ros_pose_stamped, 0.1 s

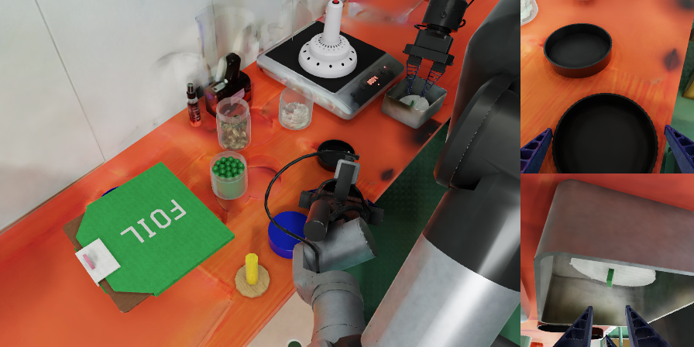R 231 -402 63, -8 52 -85, -99 -16 0, 31. L 227 -27 25, 29 -81 -51, -94 -33 0, 103. Camera 42 528 772, 38 -51 -77, -80 -59 0
right_pose: {position: {x: 0.2312, y: -0.4024, z: 0.0634}, orientation: {x: -0.734, y: 0.621, z: 0.209, w: 0.180}}
right_gripper: {position: 0.0305}
left_pose: {position: {x: 0.2274, y: -0.0268, z: 0.0255}, orientation: {x: 0.710, y: -0.501, z: 0.404, w: 0.286}}
left_gripper: {position: 0.1030}

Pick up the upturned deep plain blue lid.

right_pose: {position: {x: 0.2446, y: -0.3792, z: 0.1047}, orientation: {x: -0.742, y: 0.602, z: 0.200, w: 0.216}}
right_gripper: {position: 0.0439}
left_pose: {position: {x: 0.2322, y: -0.0086, z: 0.0669}, orientation: {x: 0.727, y: -0.500, z: 0.388, w: 0.268}}
left_gripper: {position: 0.1034}
